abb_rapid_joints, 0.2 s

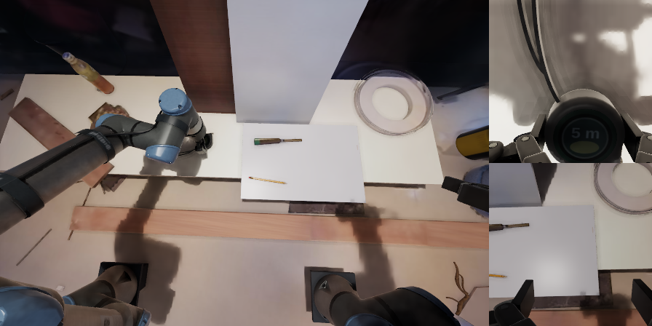R joints -73 -55 -111 -78 83 15, 372 -464 416, 46 0 -89, -2 -100 -1, 87. L joints -104 -121 -98 -51 90 -113, 574 119 17, 0 0 -100, 99 14 0, 69. Camera 327 -76 724, 22 2 -98, 3 -100 -2
T_ROB_R: MoveAbsJ [-73.4,-54.8,-111.2,-77.7,82.6,15.0], vmax, fine, tool0;
T_ROB_R: g_MoveTo 87.2;
T_ROB_L: MoveAbsJ [-104.1,-121.0,-98.0,-51.4,90.0,-112.9], vmax, fine, tool0;
T_ROB_L: g_MoveTo 68.5;

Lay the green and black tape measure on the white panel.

T_ROB_L: MoveAbsJ [-104.1,-120.2,-97.3,-52.8,90.0,-113.0], vmax, fine, tool0;
T_ROB_L: g_MoveTo 28.7;
